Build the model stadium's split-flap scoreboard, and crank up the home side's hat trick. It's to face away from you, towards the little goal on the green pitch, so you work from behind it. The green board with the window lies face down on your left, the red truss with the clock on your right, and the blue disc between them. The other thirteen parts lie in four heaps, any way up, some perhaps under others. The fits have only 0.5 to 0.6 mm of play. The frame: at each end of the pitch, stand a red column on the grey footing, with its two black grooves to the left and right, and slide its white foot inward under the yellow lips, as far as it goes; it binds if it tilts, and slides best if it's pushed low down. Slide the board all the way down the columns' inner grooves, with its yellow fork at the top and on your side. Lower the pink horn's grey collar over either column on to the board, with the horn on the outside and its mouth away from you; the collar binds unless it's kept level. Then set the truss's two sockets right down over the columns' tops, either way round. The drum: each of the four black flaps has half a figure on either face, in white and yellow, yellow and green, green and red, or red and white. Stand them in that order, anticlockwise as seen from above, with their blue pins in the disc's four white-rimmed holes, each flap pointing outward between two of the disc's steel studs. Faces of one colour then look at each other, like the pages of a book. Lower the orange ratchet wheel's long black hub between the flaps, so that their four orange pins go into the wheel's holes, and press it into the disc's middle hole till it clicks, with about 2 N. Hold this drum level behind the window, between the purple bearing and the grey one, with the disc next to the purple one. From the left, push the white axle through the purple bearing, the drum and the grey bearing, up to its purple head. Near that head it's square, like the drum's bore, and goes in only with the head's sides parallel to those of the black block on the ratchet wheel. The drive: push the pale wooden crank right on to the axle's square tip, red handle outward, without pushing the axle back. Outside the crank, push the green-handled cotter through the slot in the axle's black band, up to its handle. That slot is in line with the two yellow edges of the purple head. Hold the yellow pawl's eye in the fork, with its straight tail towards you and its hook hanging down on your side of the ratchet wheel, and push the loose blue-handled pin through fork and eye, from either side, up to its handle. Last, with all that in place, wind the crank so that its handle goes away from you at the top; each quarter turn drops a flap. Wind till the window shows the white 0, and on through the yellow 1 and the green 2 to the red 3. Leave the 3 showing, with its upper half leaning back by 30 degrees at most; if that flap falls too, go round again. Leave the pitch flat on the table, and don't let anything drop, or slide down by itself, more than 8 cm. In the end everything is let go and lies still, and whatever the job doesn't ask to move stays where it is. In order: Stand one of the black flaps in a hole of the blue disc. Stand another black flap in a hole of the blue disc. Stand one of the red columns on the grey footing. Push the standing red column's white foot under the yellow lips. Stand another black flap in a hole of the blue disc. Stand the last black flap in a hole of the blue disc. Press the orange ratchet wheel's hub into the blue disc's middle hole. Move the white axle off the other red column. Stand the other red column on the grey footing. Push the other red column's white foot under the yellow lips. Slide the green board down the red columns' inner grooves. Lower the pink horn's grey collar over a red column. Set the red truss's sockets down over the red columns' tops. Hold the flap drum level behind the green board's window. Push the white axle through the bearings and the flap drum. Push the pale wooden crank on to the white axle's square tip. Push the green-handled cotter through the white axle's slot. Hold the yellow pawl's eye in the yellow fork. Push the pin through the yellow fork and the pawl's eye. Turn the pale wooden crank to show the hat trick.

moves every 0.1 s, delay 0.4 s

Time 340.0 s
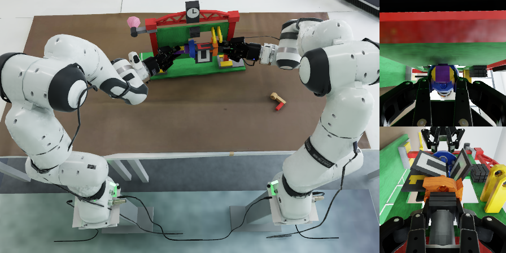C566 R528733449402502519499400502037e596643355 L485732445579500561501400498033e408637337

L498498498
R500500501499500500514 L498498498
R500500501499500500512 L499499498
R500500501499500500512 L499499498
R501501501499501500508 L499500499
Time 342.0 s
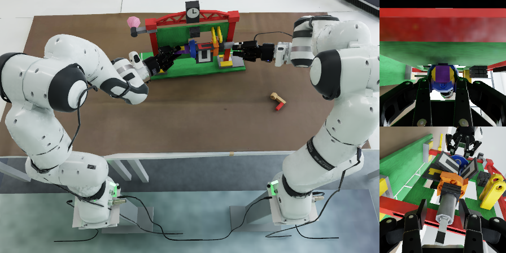C566 R543736445404519519477405480049e601639347 L485732445580500561500400500033e408637337

R525518472528487464500
R526518472526484464500
R526518473525482464500
R526517473523479465500
R526517473522478465500
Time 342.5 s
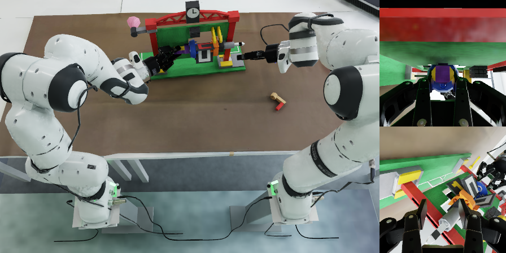C566 R551740439417550523446436445049e603633331 L485732445580500561500400500033e408637337

R527517473520476465500
R527517474518474465500
R527516474516472466500
R528515475514472466500
R530515475511471467500
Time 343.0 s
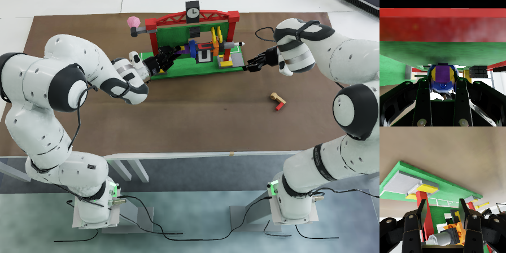C566 R558745432439576523445481418049e604631319 L485732445580500561501400500033e408637337

R530515475509471468500
R529514476506470469500
R528513476504470469500
R528513476501469469500
R527513475498469470500
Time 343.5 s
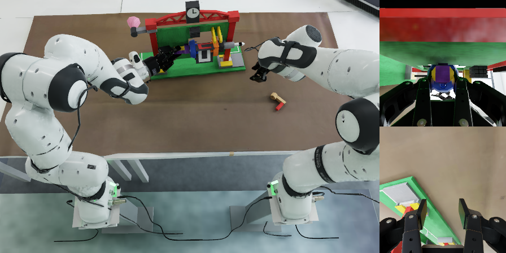C566 R566750425468592520479514403049e604630312 L485732445580500560501400500033e408637337

R527512475495469471500
R527511475493469471500
R527511476490468471500
R526510477487467472500
R524509480486470475500
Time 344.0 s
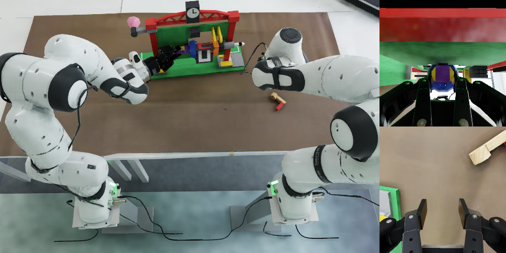C566 R574755418500599517526516405049e600630309 L485732445580500560501400500033e408637337

R521509484485472478500
R516509490487478483500
R511510494488483488500
R506509497491489493500
R504508500493493497500
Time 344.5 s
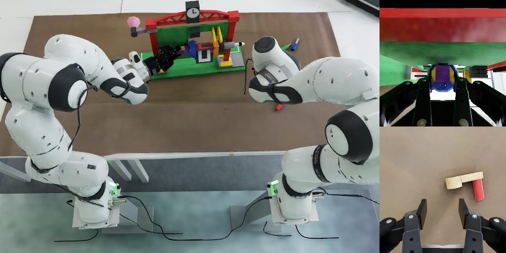C566 R583758410531594512561490421049e597631309 L485732445580500560501400500033e408637337

R503507501495495499500
R503506501496496499500
R503505500496496499500
R502505500496496500500
R501505500497497500500
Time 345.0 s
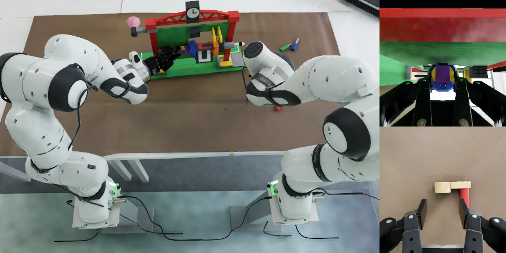C566 R586759407542590510569475432049e596631311 L485732445580500560501400500033e408637337

R501504501
R500503500
hold
hold
hold
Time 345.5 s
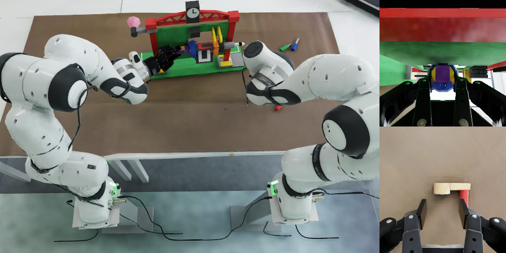C566 R586760407542590508571473435049e596631313 L485732445580500560501400500033e408637337

hold
R501501500501500500505
R502503500501500500505
R505509501501501500505
R507515501
R505515500
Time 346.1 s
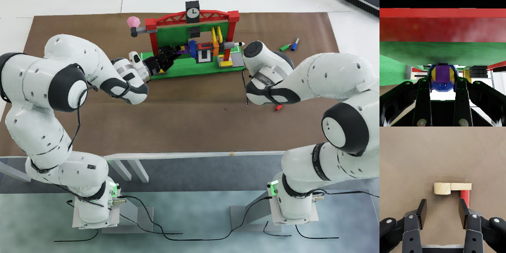C566 R586761407542590508571472436049e596631314 L485732445580500560500400500033e408637337

R504517500
R503517499501502502500
R503515499502502502500
R503514499502502502500
R503514498502502501500
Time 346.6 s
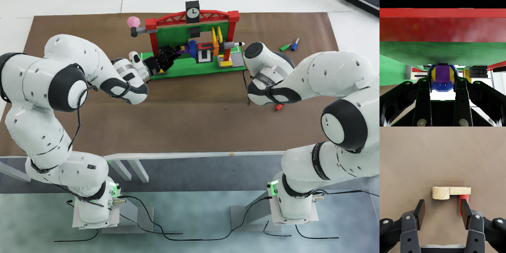C566 R589763408543590507572471437054e596631316 L485732445580500560500400500033e408637337

R503514498502503501500
R502512497503503501500
R501511497503503502500
R501509497502502502500
R501507497502502502500
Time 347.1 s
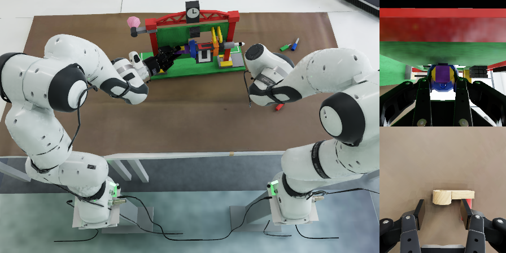C566 R590766409543590507572470437054e596631320 L485732445580500560500400500033e408637337

R500506497502502502500
R500505497502502502500
R500505497502502501500
R500505497502502501500
R500504497
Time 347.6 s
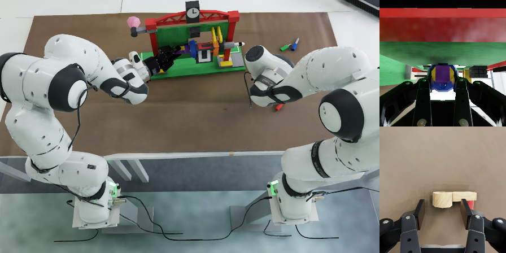C566 R591768409543590507572470437054e596631321 L485732445580500560500400500033e408637337

R500503498
hold
hold
hold
hold
R499499500500500500460
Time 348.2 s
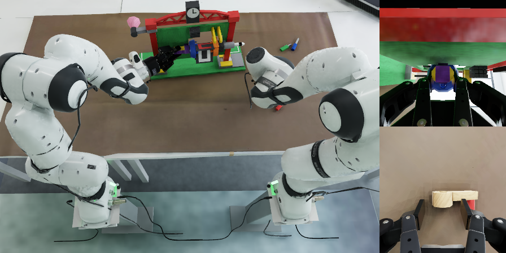C566 R591770408542590507571472435054e596631322 L485732445580500560500400500033e408637337

R499499500500500500460
R499499500500500500460
R499499500500500500462
R499500499500500500471
R499500499500500500472
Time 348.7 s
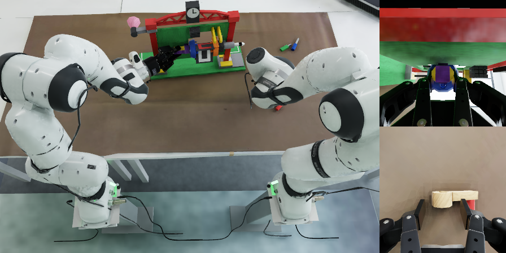C566 R591770408542590507571472435045e597631321 L485732445580500560500400500033e408637337

R499500499500500500472
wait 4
R499497499
R500495499
R499488502498497501490
R498481504496494502490
R494473510491487505490
R492466515487481507490
R489465520482474509490
R487468523479469511490
